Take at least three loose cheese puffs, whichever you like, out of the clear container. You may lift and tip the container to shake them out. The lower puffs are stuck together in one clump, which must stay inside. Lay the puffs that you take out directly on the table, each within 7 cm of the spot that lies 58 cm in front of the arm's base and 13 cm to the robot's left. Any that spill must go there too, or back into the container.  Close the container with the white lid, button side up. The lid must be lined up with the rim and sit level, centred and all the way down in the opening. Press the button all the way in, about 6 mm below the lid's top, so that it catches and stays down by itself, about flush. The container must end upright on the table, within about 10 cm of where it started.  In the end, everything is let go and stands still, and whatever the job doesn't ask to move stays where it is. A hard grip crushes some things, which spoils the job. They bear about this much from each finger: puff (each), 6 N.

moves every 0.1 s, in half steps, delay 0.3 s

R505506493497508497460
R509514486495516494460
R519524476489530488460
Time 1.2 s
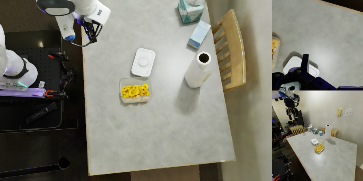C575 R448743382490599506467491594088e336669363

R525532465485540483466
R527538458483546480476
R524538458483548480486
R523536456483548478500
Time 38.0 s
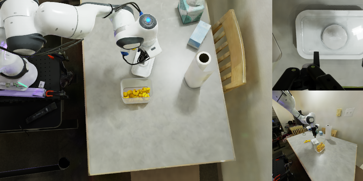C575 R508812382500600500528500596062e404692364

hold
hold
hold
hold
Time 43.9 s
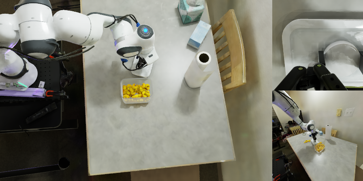C575 R507834383500600500527500596050e411701365

R502372499501524502490
R500352503501538502490
R497348505503546500490
R497354508503552500490
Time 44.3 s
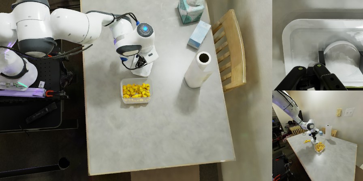C575 R507827382500600499531501595050e408697365

R495360507504554502490
R497368505504554502490
R501370502504554502490
R502384485506554500490
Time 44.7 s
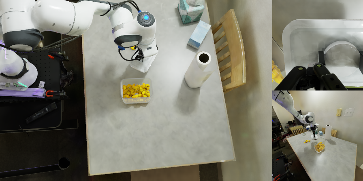C575 R507808382501600498551501586050e401689366

R501398470506556500490
R495428446506550500490
R492452430507546502490
R490470429507540502490
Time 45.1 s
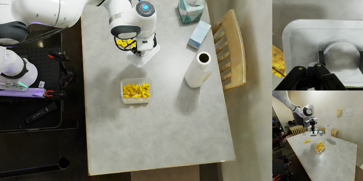C575 R505788379501600497575501566050e393683367

R488482426507536502490
R485486423507536502490
R484488421507536499490
R488488447507526499490
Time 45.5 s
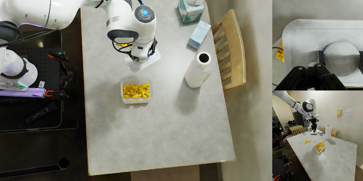C575 R504782369500600497587501549050e390681366

R488486447507524499490
R490486443507528499490
R489486435507530499490
R492486446507524499490
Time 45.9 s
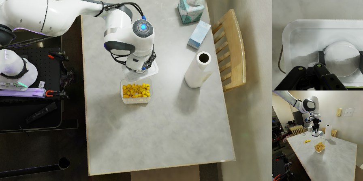C575 R501782354499600497594502533050e388680363

R493486453509520498490
R495486464509518498490
R496488471506516498490
R497488476506514498490
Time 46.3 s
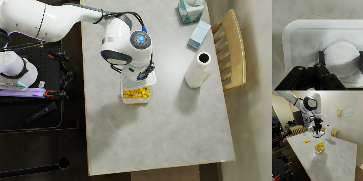C575 R499781344499600497598502520050e386679361

R500488482506512498490
R502488485506510498490
R505488488506508498490
R504490489506508498490
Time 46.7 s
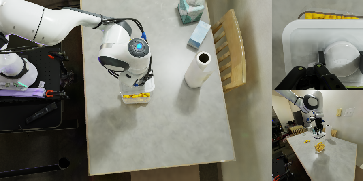C575 R497781338499600497599501512050e386679360

R504490489507508499490
R504490489509508498490
R506490495509506498490
R507490499506502498490
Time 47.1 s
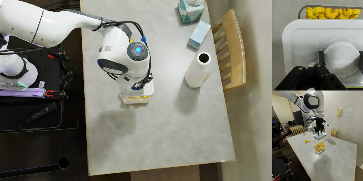C575 R497781335499600496600501508050e385678359

R508490506506500498490
R508490509506500498490
R508490509506500498490
R508490509506500498490
